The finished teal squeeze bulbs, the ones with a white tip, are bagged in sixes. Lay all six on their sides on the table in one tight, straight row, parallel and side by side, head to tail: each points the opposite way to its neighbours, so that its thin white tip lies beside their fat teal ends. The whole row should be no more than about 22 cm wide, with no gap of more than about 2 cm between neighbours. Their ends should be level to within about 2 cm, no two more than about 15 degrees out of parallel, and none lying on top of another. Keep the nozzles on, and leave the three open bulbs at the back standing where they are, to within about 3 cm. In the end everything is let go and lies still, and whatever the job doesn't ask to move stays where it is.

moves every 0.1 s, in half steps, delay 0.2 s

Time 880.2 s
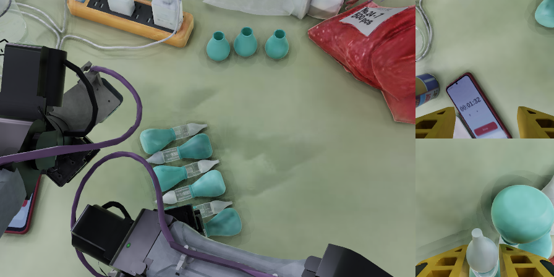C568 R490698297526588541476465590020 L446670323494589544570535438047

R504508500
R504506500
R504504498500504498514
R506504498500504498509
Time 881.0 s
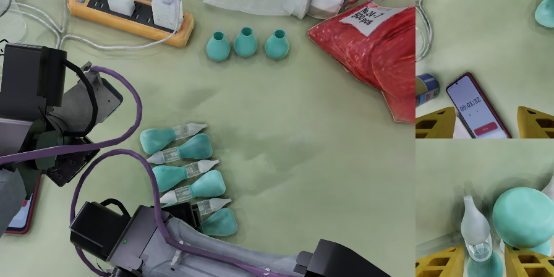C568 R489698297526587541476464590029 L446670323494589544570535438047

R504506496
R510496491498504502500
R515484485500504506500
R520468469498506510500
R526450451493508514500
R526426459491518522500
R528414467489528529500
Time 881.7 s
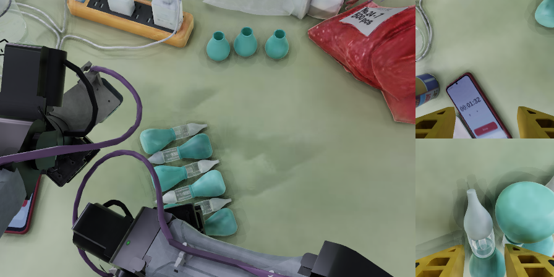C568 R491696296526587541478464591029 L446670323494590544570535438047

R543434472483536529505
R559450475481540527505
R561460479479540529508
R559466477479538529506
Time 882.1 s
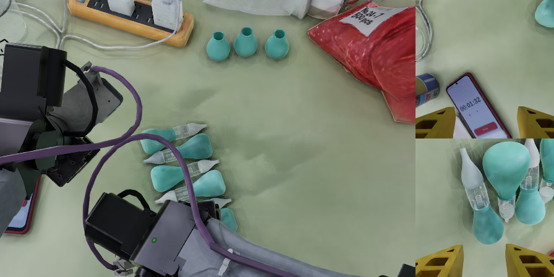C568 R496685295520591535496465593034 L446670323494590544570535438047

R555472475479538529508
R551474475478536531505
R549474474478536531508
R547472474478536533506
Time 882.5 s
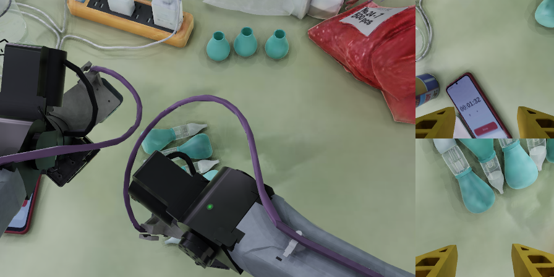C568 R505680296514595527519471594043 L446670323494590544570535438047

R543470474478536533506
R541472472478536535500
R539464476480532537500
R535452480482532539500
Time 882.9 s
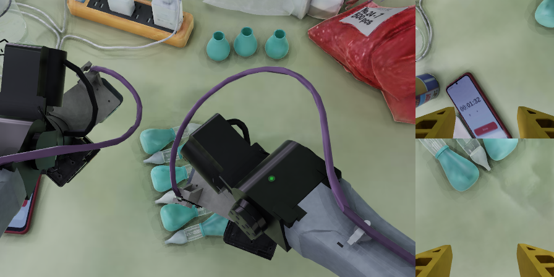C568 R514675298506598519541480589051 L446670323494590544570535438047

R535450480484528537500
R533446480486526535500
R523454481490520532500
R513462481495514526500
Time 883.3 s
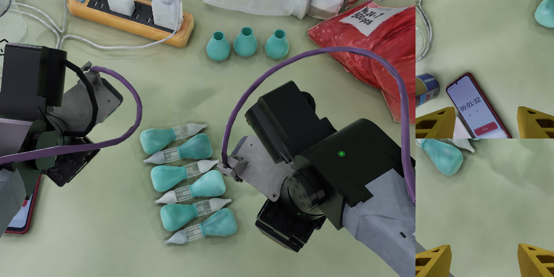C568 R523670298496599512559492580051 L446670323494590544570535438047

R501472482497508522500
R497476484497504518500
R494476492501504516500
R492476500505504514500
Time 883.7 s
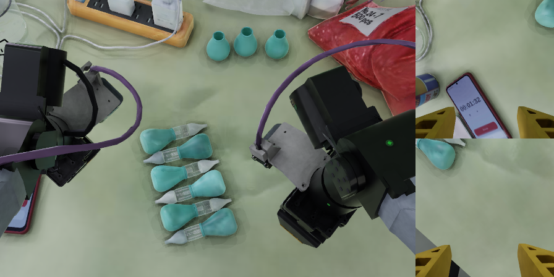C568 R528667298491599510566498575051 L446670323494589544570535438047

R492476506509504514500
R490478504509502514500
R488478503509500514500
R484478501509500514500
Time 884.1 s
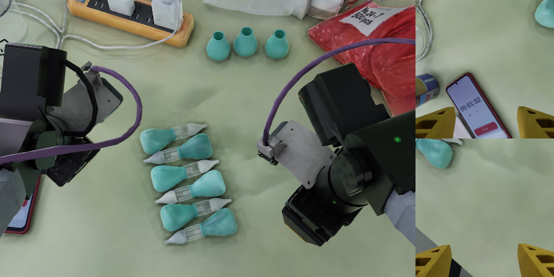C568 R529667298491599510568498574051 L446670323494589544570535438047

R484478501507498514500
R484478501507498514500
R484478501507498514500
R482478501507498514500
R482478501507498514500
R484480501507498512500
R486484501507500510500
